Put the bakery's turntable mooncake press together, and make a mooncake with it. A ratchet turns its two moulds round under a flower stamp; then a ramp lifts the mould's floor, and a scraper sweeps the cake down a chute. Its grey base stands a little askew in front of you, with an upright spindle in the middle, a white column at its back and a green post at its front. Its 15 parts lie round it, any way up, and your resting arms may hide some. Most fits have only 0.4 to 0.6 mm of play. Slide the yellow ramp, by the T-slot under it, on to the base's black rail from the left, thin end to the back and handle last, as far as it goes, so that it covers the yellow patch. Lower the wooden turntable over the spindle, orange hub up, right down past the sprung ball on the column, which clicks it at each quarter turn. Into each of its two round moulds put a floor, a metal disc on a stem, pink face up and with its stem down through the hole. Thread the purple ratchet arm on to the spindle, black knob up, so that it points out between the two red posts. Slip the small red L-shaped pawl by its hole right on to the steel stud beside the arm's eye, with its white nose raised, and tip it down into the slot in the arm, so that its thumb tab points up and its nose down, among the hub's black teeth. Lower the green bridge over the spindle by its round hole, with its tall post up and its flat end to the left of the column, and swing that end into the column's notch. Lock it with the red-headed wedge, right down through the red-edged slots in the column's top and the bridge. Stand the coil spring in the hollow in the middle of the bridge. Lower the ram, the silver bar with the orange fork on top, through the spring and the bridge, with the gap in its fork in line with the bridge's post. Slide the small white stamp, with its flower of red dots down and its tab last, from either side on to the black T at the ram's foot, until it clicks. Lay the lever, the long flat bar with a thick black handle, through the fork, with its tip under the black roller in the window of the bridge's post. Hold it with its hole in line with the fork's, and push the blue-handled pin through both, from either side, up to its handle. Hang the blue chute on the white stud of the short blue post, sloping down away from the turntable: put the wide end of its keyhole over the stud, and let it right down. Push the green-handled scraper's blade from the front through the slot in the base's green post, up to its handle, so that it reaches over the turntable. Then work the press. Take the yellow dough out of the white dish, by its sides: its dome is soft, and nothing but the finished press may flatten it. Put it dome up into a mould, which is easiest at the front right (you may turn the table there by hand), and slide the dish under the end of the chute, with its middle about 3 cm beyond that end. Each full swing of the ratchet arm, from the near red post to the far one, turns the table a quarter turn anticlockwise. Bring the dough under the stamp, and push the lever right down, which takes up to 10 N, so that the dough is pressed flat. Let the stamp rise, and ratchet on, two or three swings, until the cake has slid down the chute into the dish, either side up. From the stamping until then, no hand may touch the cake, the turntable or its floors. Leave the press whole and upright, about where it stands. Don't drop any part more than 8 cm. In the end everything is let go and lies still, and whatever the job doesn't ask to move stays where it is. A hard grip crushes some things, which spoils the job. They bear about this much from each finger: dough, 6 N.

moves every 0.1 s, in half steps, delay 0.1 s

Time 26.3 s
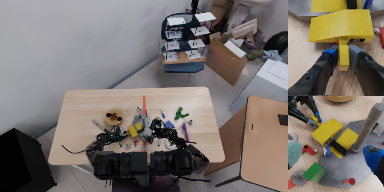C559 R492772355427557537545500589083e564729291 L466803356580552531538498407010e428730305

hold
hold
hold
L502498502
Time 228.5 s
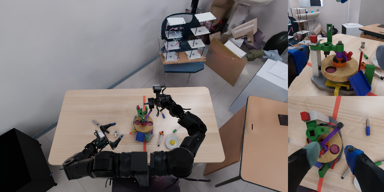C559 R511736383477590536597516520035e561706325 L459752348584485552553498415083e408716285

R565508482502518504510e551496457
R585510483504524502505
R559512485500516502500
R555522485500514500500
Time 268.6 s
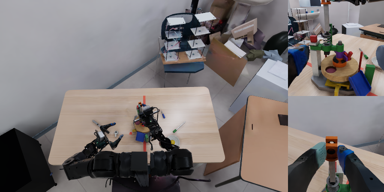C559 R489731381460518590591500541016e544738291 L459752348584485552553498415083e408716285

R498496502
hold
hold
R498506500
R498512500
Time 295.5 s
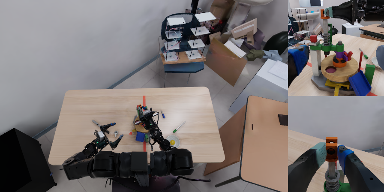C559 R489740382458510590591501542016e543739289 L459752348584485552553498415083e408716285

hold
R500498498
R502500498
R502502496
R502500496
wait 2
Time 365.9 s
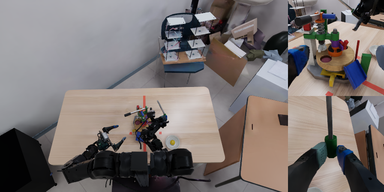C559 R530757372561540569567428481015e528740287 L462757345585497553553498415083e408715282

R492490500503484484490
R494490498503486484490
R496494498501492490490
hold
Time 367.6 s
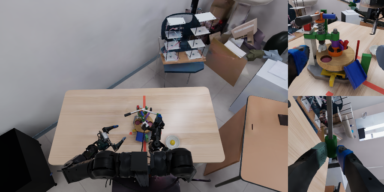C559 R517748371520512597530405505014e549737281 L462757345585497553553498415083e407715282

R483496487501468476490
R481498487499468476490 Le495494510
R481500487499468478490 Le495494510
R481500485501466480490
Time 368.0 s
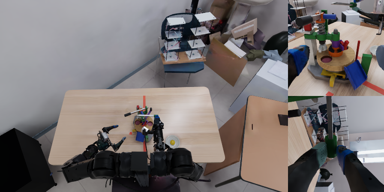C559 R511747368499510599513401510014e558733281 L462757345585497553553498415083e407715282

R481502485499466478490
R483506485499466478490
R481502485499466480490
R483506485499468480490 L526500496486496501487
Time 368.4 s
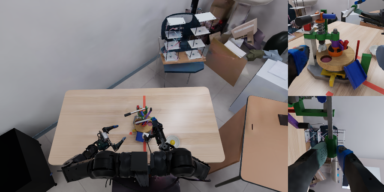C559 R506749364476513596496401512014e565728283 L462757345585497553553498415083e407714283

R481506483499466482490 L553502491474492502486
R481508483497466482490 L571498482470494502478
R481508483497466482490 L569496484470492502485
R490502493501482488490 L541494488482496501493
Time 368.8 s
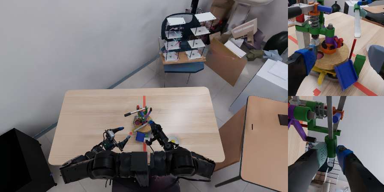C559 R500751359455520587480403512014e570724285 L471758344581510558559486420060e406713281

R494502496501484490490 L537496488484496501485
R488504491499480490490 L537504492480494503485
R488504491501480488490 L545496487480496499492
R494498498502488494490 L527498492488498499500
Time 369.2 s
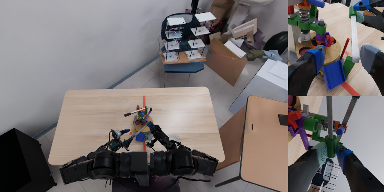C559 R497753356445525579471405510014e573721287 L479758343578519560563477425042e406713280

R494498498500490496490 L523498491490498499486
R494500498500490494490 L522502495488496501486
R494500498500490494490 L526498494490498499492
R496498498500492496490 L520498493492498500500
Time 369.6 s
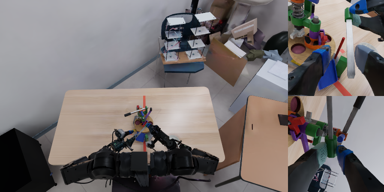C559 R496754355439528575467406508014e574720288 L483758341576524560565472429029e407714280

R496498498500492496490 L518500495492498500500
R496500498500492494490 L518500495490498497500
R496500500502492494490 L518500495490498499500
R496498500502494498490 L516498497494498500500
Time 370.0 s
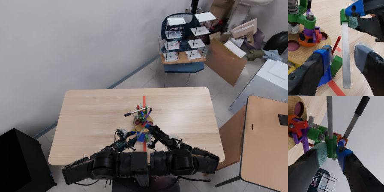C559 R495755353436530571464407507014e574719289 L486758340575528560566468432028e408715280

L510498497
L504500498
R502498504
R500498504
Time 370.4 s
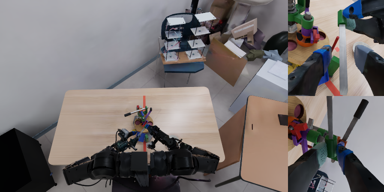C559 R494754353435531569463407506014e574719289 L487758340575529560566468433028e408716280

hold
hold
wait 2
L510504509494504504500
L517506517490506505500
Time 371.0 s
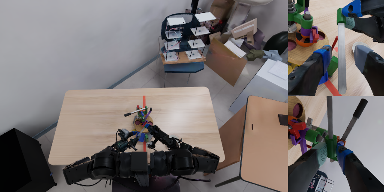C559 R494754353435530570463407506015e574719290 L488759340575530559566467433028e408716280

L513500517496504502500
L511500513
L511506511
L512506509
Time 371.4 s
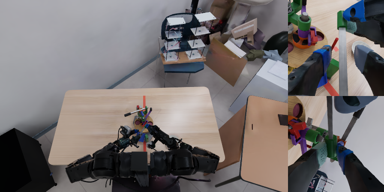C559 R494754353435530570463407506015e574719290 L491759343576533556565465433028e410719283

L510506507
L510506509
L510506509
L508506506
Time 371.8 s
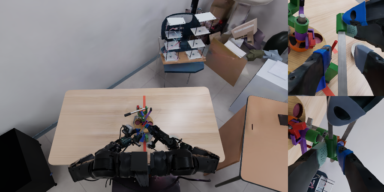C559 R494754353435530570463407506015e574719290 L493760345576533556565464433028e412722284

L504504504
L502504502
L502502502500500502472
L500502500500500502472
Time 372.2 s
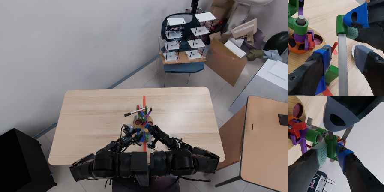C559 R494754353435530570463407506015e574719290 L494760345576533556565464433020e413723284

L500500500502500500487
L500500500502500500491
L500500500502502500492
L500500500500502500492
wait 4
R500500500500500500514
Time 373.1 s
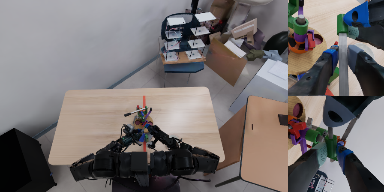C559 R494754353435530570463407506015e574719290 L494760346576533556565465433009e413723284

R500500500500500500513
R500500500500500500509
hold
hold
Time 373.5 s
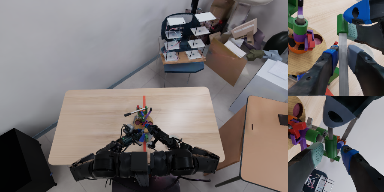C559 R494754353435530570463407506026e575718289 L494760345576533556565465432009e413723285

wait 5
R517492485500500500507 L500500500504508506492
R530486472498498500507 L498500500503516510492
R536490468 L496500500503516510492
R525498479 L496502500504510508492
R521502485484496503500 L498502498503516510492
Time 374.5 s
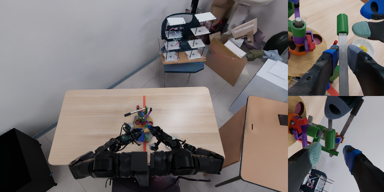C559 R498752349434530569463407505032e578714288 L494760346579536550560470426009e412722287

R519500487471490510500 L498502498505526516492
R518498497471486510500 L494500502507528518492
R514498507473486510500 L494500502507528518492
R513500513473488510500 L494502500507528518492
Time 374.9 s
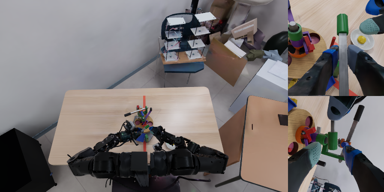C559 R500752346425537555470407521032e580709288 L493760345582543537549478416009e411720291

R511500513471488510500 L494500502507528518492
R511500515471488510500 L494502502505528518492
R509498515473486512500 L496500502507526518492
R505498514473486514500 L498500502503514510492
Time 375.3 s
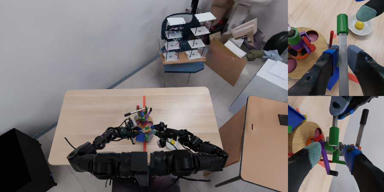C559 R501753346417541538474412539032e580709291 L491761345582553522533488407009e411718296

R505498514471488512500
R503496514471488512500 L502502498
R503496514471488514500 L502502496
R501498512471488514500 L502500496
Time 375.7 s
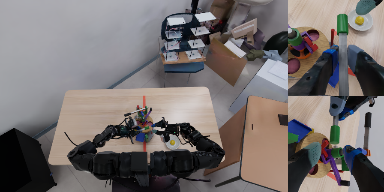C559 R503753347410539519477420556032e578712296 L490760346581556520530490405009e411718297

R501498512471488514500
R501498512471486514500
R501500512469486514500
R497498510484494507500 Le496492508
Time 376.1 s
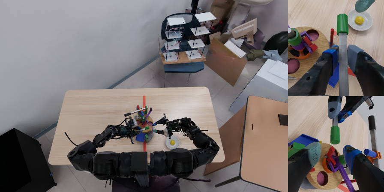C559 R504752347405532501478433571032e574715302 L490761346581556519530490405009e411718297

R496498508 Le496490508
R498500502 L496500504
L498500504
hold
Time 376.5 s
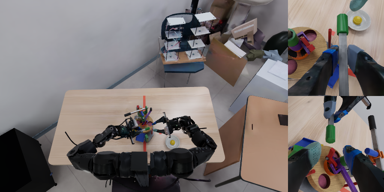C559 R504752348405530499479435573032e572716305 L491761345581556518529489405009e411717298

hold
hold
hold
hold
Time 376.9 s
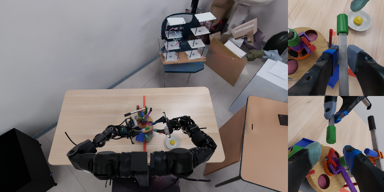C559 R503752348405530499479435573032e572716305 L491761345581555519529489405009e410717298

R486496501503498490500
R472492500505496480500
R470486498507494482500
R480494499504496492500
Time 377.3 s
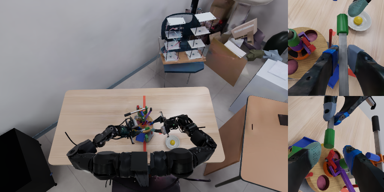C559 R500752348408538498472437572032e572716305 L491761345581555519529489405009e410717298

R486502501
R484506499
R486506499
R486506497e499494510
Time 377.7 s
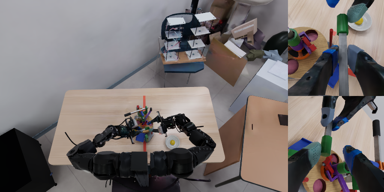C559 R496752348409540497470436571032e571716306 L491761345581556519530489405009e410717298

R486506497e499492510
R492502500
R494498504
R494500502
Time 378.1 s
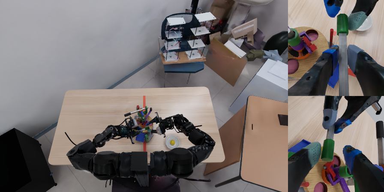C559 R495754348409541497469437571032e571715308 L491761345581556519530489405009e410717298

R496500500500500500474
R498498500500500500474
R498496502502502502487
R500496504502502502492
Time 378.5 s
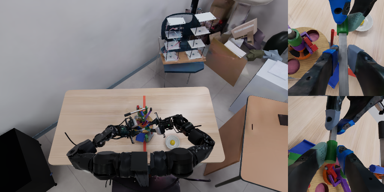C559 R494754348409542496468438572015e571716308 L491761346581555520530490405009e410716298

R500496504502502502492
R500496502502500502492
R500496502
hold
hold
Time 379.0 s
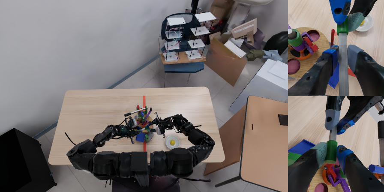C559 R494754348409542497469437571015e571716308 L491760346581555520530490405009e410716298

hold
L500502498500502500514
L500502498500502500513
L500500500500500500509
R500504496
R500504496 L498500504
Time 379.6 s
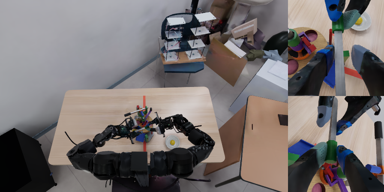C559 R494753348409541498470436571015e571716307 L491761345581555518529489405021e410716298

R500504498
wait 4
R503506488488510505490 L476484495
R507512478475520511490 L451470489
R514524469469524510490 L438474492511494489513
R516528469467526510490 L440482495517488477513
R514526469467526512490 L442502491515486475519
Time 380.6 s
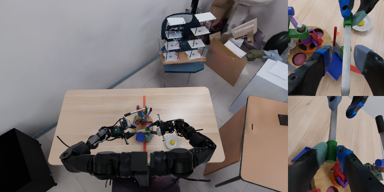C559 R495755346406534504484446583015e572717303 L482756344584548524532492405030e405710293

R514526467469524512490 L448508499515484475514
R516526467469524510490 L450510503515482475519
R516526467469524510490 L448510503515482475513
R514526467469524510490 L448512503515482475519
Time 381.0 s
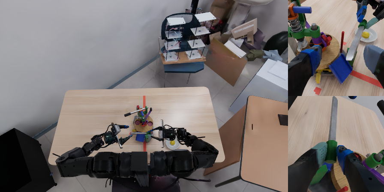C559 R497758341404526514503464593015e574718296 L474755344589525538540496408054e403707287

R514528467467524510490 L450512503517484475514
R514526467467524510490 L454512501518484473519
R514524467469524510490 L452512501516482473514
R514524467469524510490 L470512500507490486507
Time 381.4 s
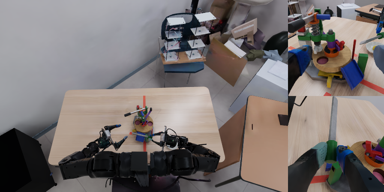C559 R499761337405521525522485596015e575718290 L465755345587500550550499413079e405711285

R514526465467524510490 L490510499
R514526465467524512490
R514524465469524512490
R514524467469524510490
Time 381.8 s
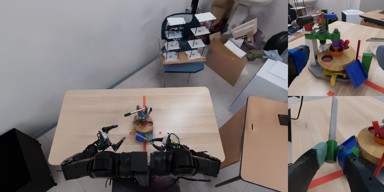C559 R502765332409519536538508592015e575718284 L462757346585497553553499415083e406713285

R512524467467524510490
R510522467469524512490
R510522465469522512490
R510522467469524512490
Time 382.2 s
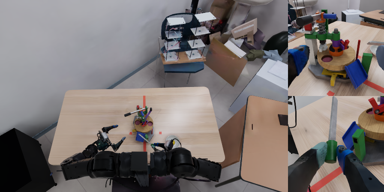C559 R505769328414520548552530580015e575718279 L462757346585497553553499415083e406713285

R510522467469524512490
R508522464469524514490
R508520464467524514490
R508522464467524512490
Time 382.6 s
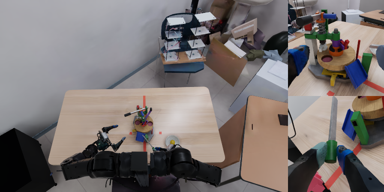C559 R507773323422523558560550562015e574718275 L462757345585497553553499415083e406713285

R510522465469522512490
R508520464471520512490
R506516470475518511490
R503514474479514509490
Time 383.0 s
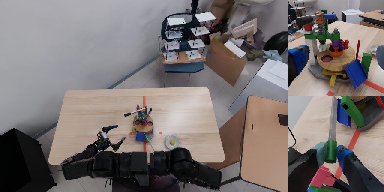C559 R510777319429528565564565541015e573718271 L462757345585497553553499415083e406713285

R501508482488508505490
R499510490494504502490
R498514496496502502490
R498516498496502502490
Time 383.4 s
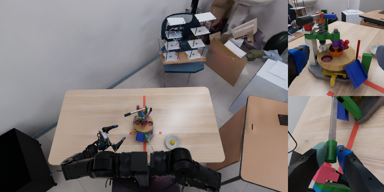C559 R510779316432530566563570533015e572718269 L462757345585497553553499415083e406713285

R498516502496502502490
R498512504
R498508502
R498504500
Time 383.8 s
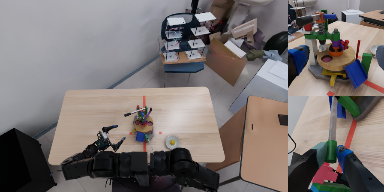C559 R510781317432531567563571531015e571720269 L462757345585497553553499415083e406713285

hold
hold
hold
hold
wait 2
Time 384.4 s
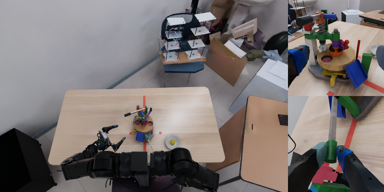C559 R510782317432531566563571531015e571720269 L462757345585497553553499415083e406713285

R500502502498502498490
R498500504496504498490
hold
hold
hold
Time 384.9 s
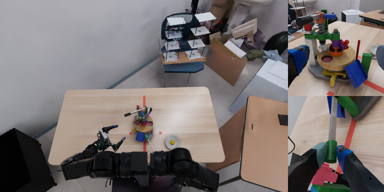C559 R509782317433532567563572529015e571720269 L462757345585497553553499415083e406713285

hold
R500500504
R497500510
R495498516
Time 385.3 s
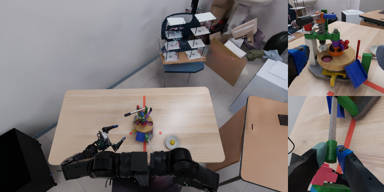C559 R509782317433533567564572528015e571720269 L462757345585497553553499415083e406713285

R495498514
R495496516
R495496522
R493494524
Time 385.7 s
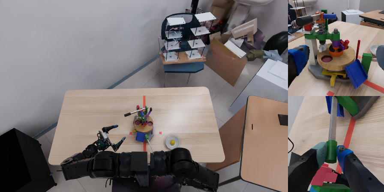C559 R509783318433535565564572528015e571720269 L462757345585497553553499415083e406713285

R500500500500500500490
R500500500500500500490
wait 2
R504494502
R510488503
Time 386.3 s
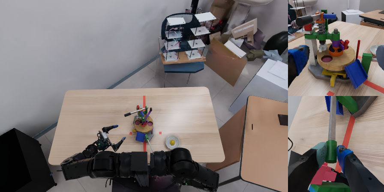C559 R509784318433536565564571527015e571720270 L462757345585497553553499415083e406713285

R508490500
R506494502
hold
hold
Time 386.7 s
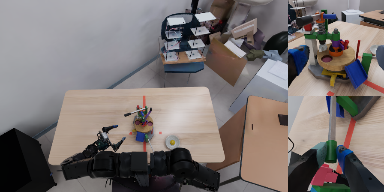C559 R509782318433535565564571528015e572719270 L462757345585497553553499415083e406713285

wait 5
R500500498
R498500498500498498490
hold
hold
hold
